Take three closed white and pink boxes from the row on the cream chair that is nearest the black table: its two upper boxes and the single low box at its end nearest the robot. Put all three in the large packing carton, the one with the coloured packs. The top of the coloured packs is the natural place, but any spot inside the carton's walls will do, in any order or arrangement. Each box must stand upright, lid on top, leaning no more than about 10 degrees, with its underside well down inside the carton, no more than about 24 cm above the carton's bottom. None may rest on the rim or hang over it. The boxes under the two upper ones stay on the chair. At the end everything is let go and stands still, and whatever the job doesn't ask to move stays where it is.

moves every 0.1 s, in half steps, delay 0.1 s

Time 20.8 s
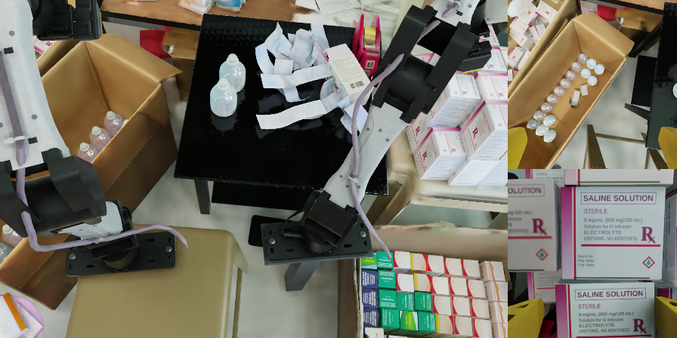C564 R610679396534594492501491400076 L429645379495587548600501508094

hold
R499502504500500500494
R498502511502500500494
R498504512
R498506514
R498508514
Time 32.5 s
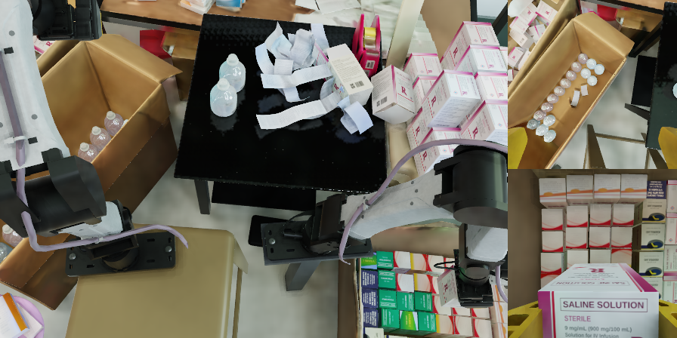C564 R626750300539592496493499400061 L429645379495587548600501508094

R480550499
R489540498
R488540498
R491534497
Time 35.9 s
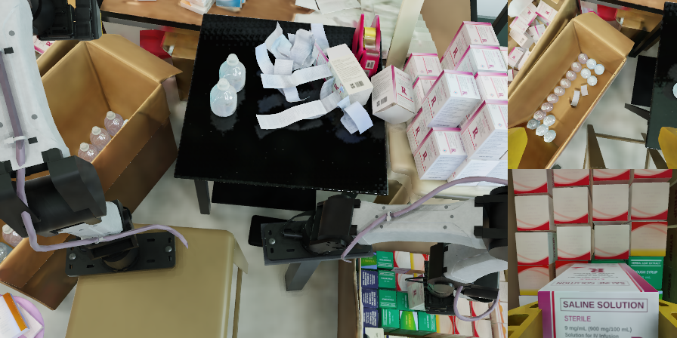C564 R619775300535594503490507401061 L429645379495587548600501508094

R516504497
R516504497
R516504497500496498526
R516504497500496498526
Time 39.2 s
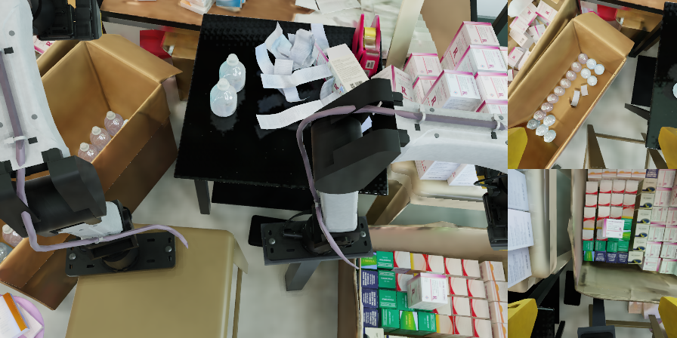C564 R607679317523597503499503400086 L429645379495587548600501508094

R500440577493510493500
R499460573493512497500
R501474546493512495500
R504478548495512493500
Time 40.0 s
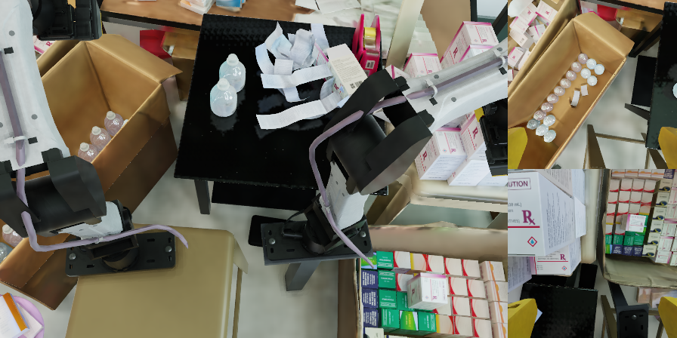C564 R605668342521598499500499400086 L429645379495587548600501508094

R501488561495510493500
R501492581495506495500
R503492554495508495500
R503492554497508492500
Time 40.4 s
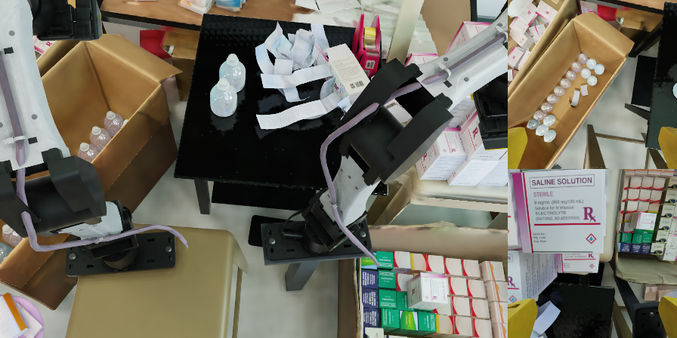C564 R605668353520598498500498400086 L429645379495587548600501508094

R502490562497508492500
R502492577497506492500
R501494557497506492500
R503492546497506492500
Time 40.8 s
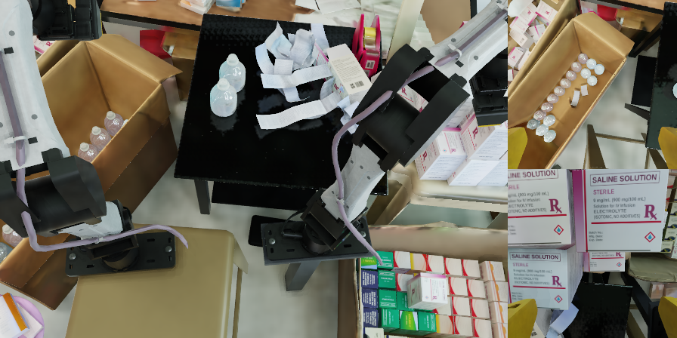C564 R604669364519598497499497400086 L429645379495587548600501508094

R502488540497506492500
R502490540497504492500
R501494534497504492500
R502492528497504492500
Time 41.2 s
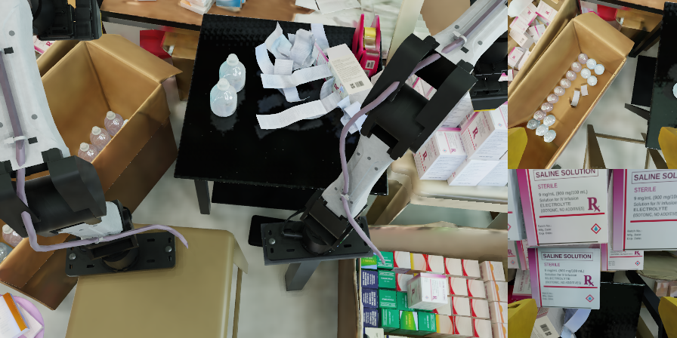C564 R604669371518598496498496400086 L429645379495587548600501508094

R502490524497504492500
R501490522497502492500
R501492520496502490500
R501492520496502490500
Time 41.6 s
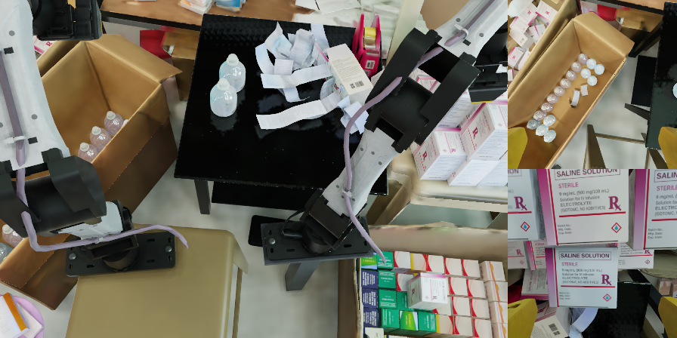C564 R604669375517598496497496400086 L429645379495587548600501508094

R501492518497502492500
R502492514499502492500
R501492508499500492500
R501490506499500492500
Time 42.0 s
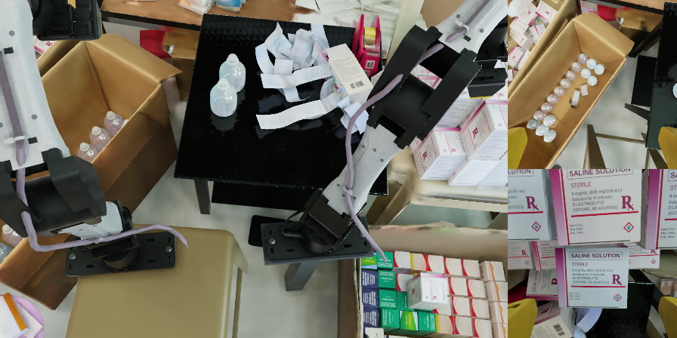C564 R604669377518598495497496400086 L429645379495587548600501508094

R501490506499500492500
R501490506499500492500
R501490506499500492500
R501492504499500492500
R502494500497502494500
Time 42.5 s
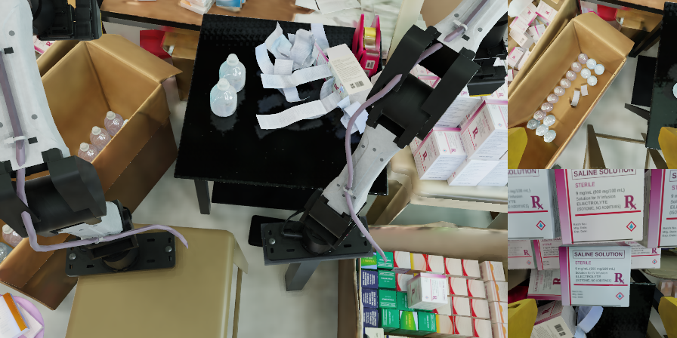C564 R604669378519598495497495400086 L429645379495587548600501508094

R504496499
R502496500
hold
hold
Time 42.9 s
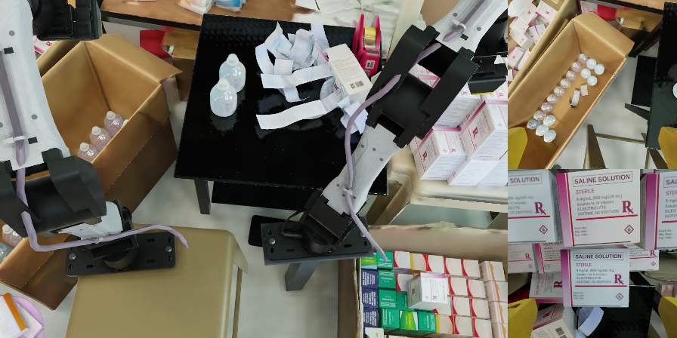C564 R605668378522597494496495400086 L429645379495587548600501508094

hold
hold
hold
R500518500
R500534500
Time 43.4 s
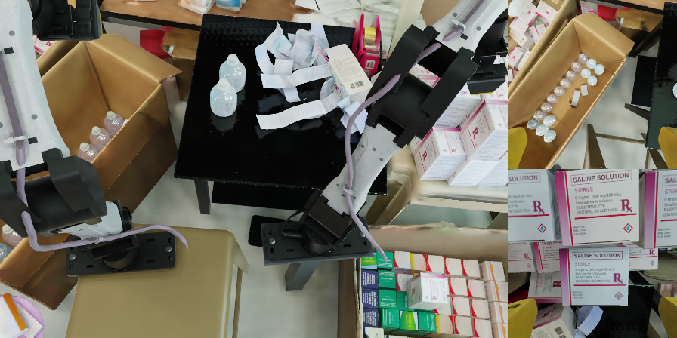C564 R605668378522597494496495400086 L429645379495587548600501508094

R498548498
R493546493
R493530491
R493518491
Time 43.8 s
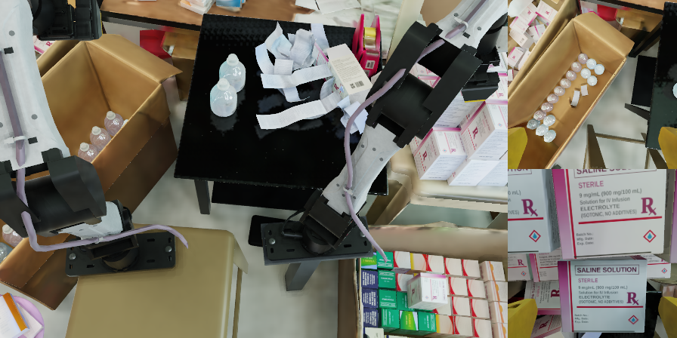C564 R605676379520598493496493400086 L429645379495587548600501508094

R495512493
R495508493
R493504491
R493502491
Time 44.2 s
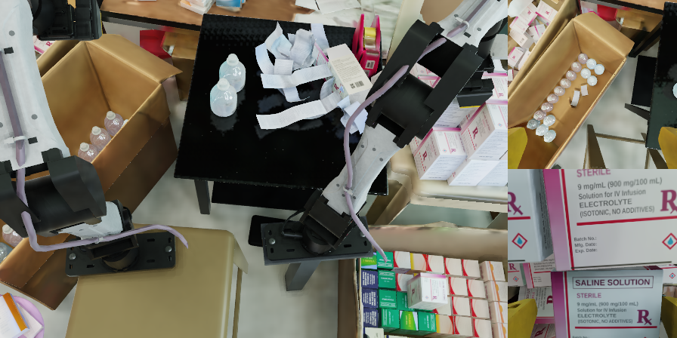C564 R605681379520598492496492400086 L429645379495587548600501508094

R495502493506498497500
R495504493
R494500491
R493494491
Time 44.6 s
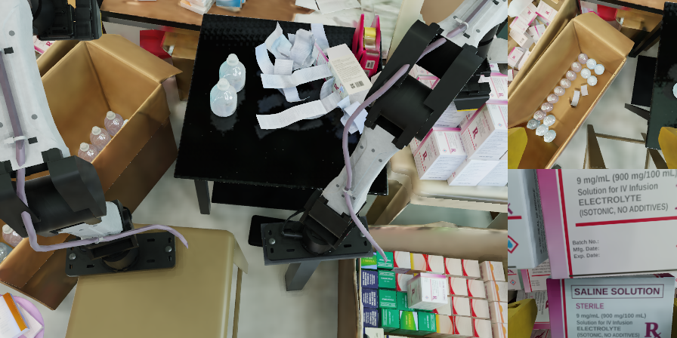C564 R605683378520598492496493400086 L429645379495587548600501508094

R495490493
R495488493504500497494
R495488493504500497494
R495488493504498497488
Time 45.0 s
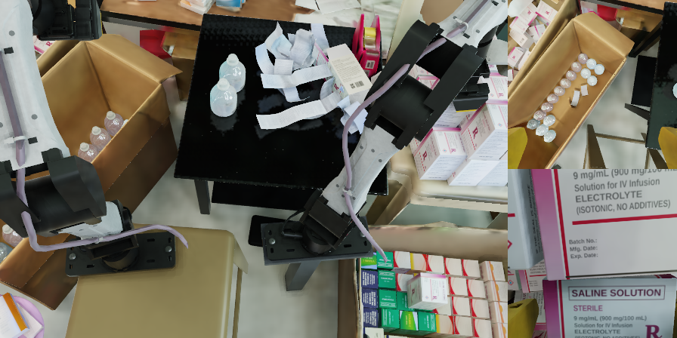C564 R605683378520598492496493400081 L429645379495587548600501508094

R497490494504498497488
R500496498502500500488
R500500498500500500488
R500502498500500502488
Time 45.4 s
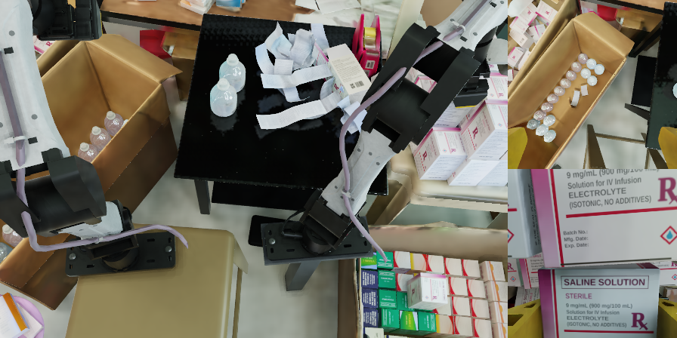C564 R604681378522597494496495400066 L429645379495587548600501508094

R500502500500500502488
R500502500500500502488
R500502500500500502488
R500502500500500502494
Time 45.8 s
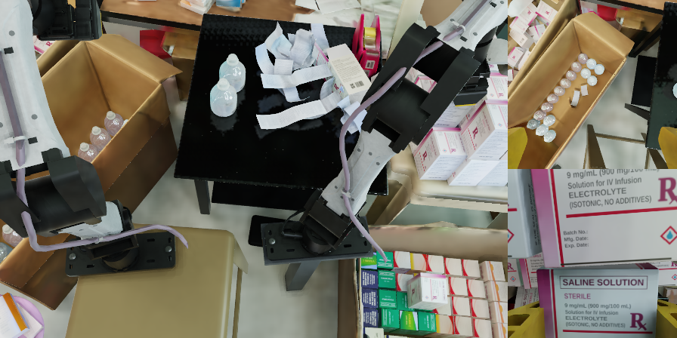C564 R604681378522597494496495400060 L429645379495587548600501508094

R500502500500500502494
R498502500500498502494
R498502502500498502504
hold
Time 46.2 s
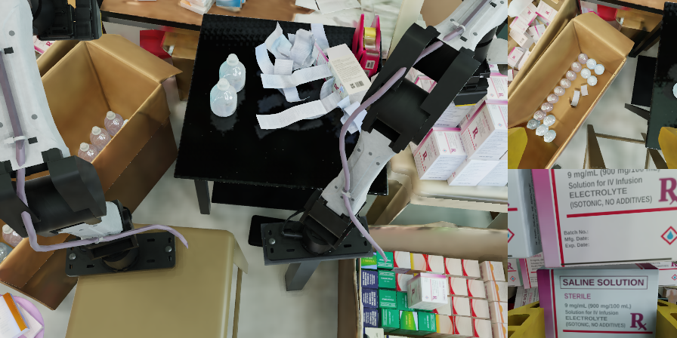C564 R604681378522597494497495400060 L429645379495587548600501508094

hold
hold
R495476505
R491448507
R490420514
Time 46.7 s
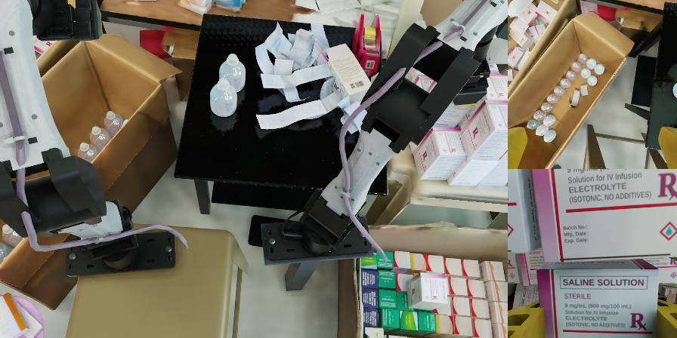C564 R602679377518598493498493400060 L429645379495587548600501508094

R493408519503502493500
R472434504503502491500
R455460487505504491500
R447472472503506491500
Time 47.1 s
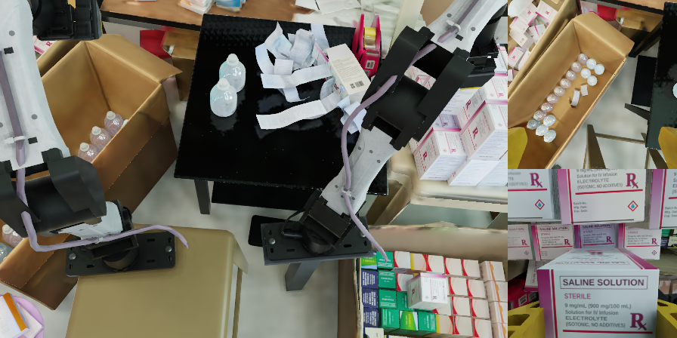C564 R599668377519598494499494400060 L429645379495587548600501508094

R467472444505506491500
R488480427505506491500
R505490414503506491500
R512492437501504492500
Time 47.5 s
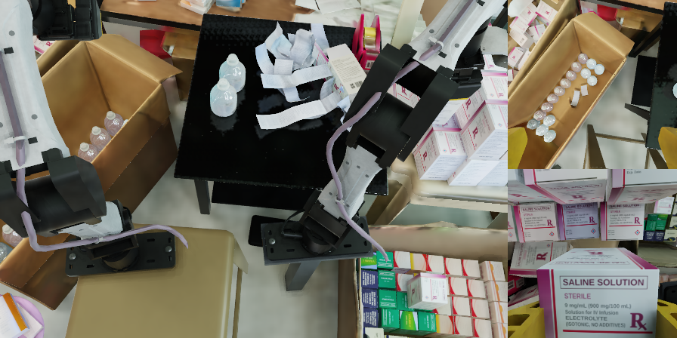C564 R593666369519598496497496400060 L429645379495587548600501508094

R514494437501502492500
R518498432501500492500
R518498412501500494500
R515492439501498494500
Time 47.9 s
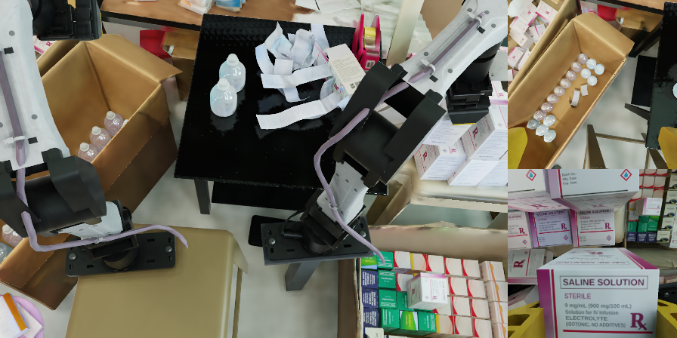C564 R594667358521598496494497400060 L429645379495587548600501508094

R513494439501496494500
R514500433501496494500
R515500415
R511494440499496494500
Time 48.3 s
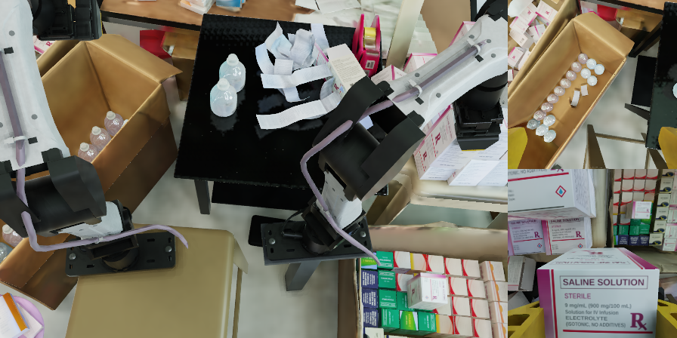C564 R596667346522598497493499400060 L429645379495587548600501508094

R511496442499496494500
R514502435501496496500
R515502417
R509498442499494496500
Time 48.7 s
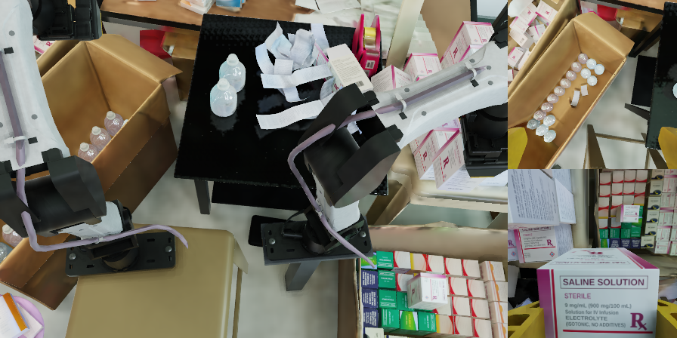C564 R598668335523597498492500400060 L429645379495587548600501508094

R508504446499492494500
R510514438501494494500
R510518420499496496500
R505510444499494496500
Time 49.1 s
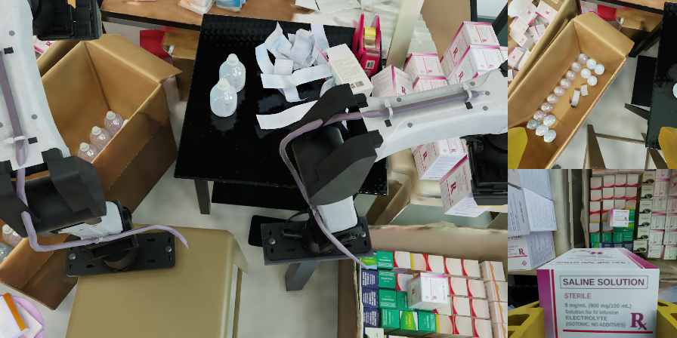C564 R600670322524597498490501400060 L429645379495587548600501508094

R505522453499492496500
R504536451503494493500
R502548437
R497530458
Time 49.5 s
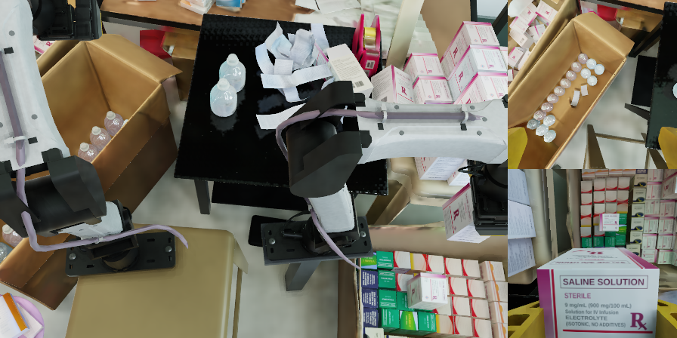C564 R600676314526597499491502400060 L429645379495587548600501508094

R498538472502492498500
R498550474501494494500
R492568465
R492546477
